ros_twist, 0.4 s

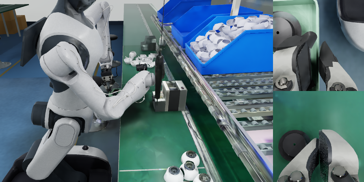R 374 232 49, 8 85 -52, 99 -4 10, 0. L 131 240 3, 12 -65 -75, -99 0 -16, 2. Camera 252 -1045 680, 4 88 -47, 100 -5 0

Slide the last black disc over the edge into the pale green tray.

right_twist: {linear: {x: -0.002, y: 0.057, z: -0.049}, angular: {x: 0.00, y: 0.02, z: 0.00}}
right_gripper: {position: 0.000}
left_twist: {linear: {x: 0.000, y: 0.000, z: 0.000}, angular: {x: 0.00, y: 0.00, z: 0.00}}
left_gripper: {position: 0.000}
